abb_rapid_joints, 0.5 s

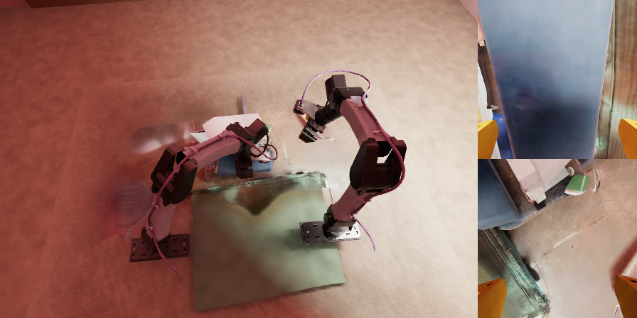R joints -3 98 83 -62 -25 -62, 359 -259 154, 22 41 -88, 88 -47 0, 83. L joints -51 121 96 -56 -3 41, 285 -25 56, 14 -8 -99, -99 2 -14, 92. Camera -161 27 948, 46 -3 -89, -9 -100 -2
T_ROB_R: MoveAbsJ [-2.7,97.5,82.6,-62.3,-24.8,-62.0], vmax, fine, tool0;
T_ROB_R: g_MoveTo 83.5;
T_ROB_L: MoveAbsJ [-50.9,121.1,96.3,-56.3,-3.3,40.9], vmax, fine, tool0;
T_ROB_L: g_MoveTo 92.2;

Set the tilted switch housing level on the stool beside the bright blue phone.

T_ROB_R: g_MoveTo 83.7;
T_ROB_L: MoveAbsJ [-51.0,121.2,96.7,-54.6,-4.9,41.2], vmax, fine, tool0;
T_ROB_L: g_MoveTo 91.8;
